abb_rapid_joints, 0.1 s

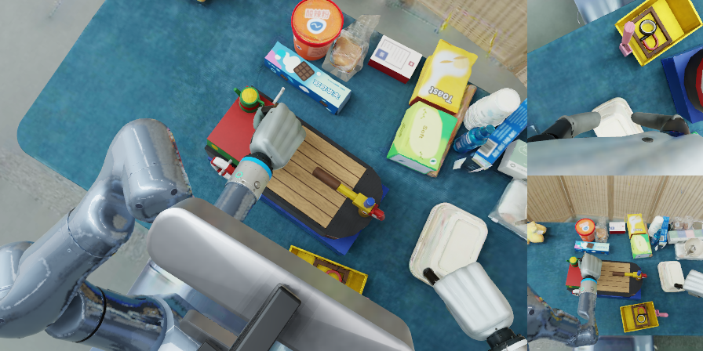R joints 3 -70 90 -83 141 63 89, 343 -283 241, -16 6 -99, 35 93 0, 35, tips -15 100 119, -28 131 136, -31 81 85, -49 78 81, -63 79 64. L joints -125 -76 4 -120 -44 83 55, 403 136 213, 0 15 -99, 98 -21 -3, 29, tips 16 98 119, 36 125 135, 29 80 71, 47 78 67, 63 84 55. Camera 216 14 1083, 14 10 -99, 58 -82 0
T_ROB_R: MoveAbsJ [3.5,-70.0,90.0,-83.3,141.3,63.4,89.5], vmax, fine, tool0;
T_ROB_R: g_MoveTo 34.9;
T_ROB_R: Set_thumb [-15.1,100.1,118.9];
T_ROB_R: Set_index [-28.2,131.4,135.7];
T_ROB_R: Set_middle [-31.0,81.3,84.9];
T_ROB_R: Set_ring [-49.3,78.1,81.0];
T_ROB_R: Set_little [-63.0,79.4,64.2];
T_ROB_L: MoveAbsJ [-125.1,-76.3,3.5,-119.7,-44.5,82.6,55.4], vmax, fine, tool0;
T_ROB_L: g_MoveTo 28.8;
T_ROB_L: Set_thumb [16.1,97.8,119.2];
T_ROB_L: Set_index [35.7,124.5,134.7];
T_ROB_L: Set_middle [29.4,80.2,71.4];
T_ROB_L: Set_ring [47.4,78.3,66.7];
T_ROB_L: Set_little [62.7,83.8,54.8];

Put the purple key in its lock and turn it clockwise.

T_ROB_R: g_MoveTo 41.6;
T_ROB_R: Set_thumb [-15.1,100.1,118.8];
T_ROB_R: Set_index [-28.2,131.3,135.7];
T_ROB_R: Set_ring [-49.3,78.2,81.1];
T_ROB_L: MoveAbsJ [-120.5,-72.5,7.5,-126.9,-30.2,81.5,51.3], vmax, fine, tool0;
T_ROB_L: g_MoveTo 0.0;
T_ROB_L: Set_thumb [16.1,97.7,119.5];
T_ROB_L: Set_index [35.7,124.4,134.7];
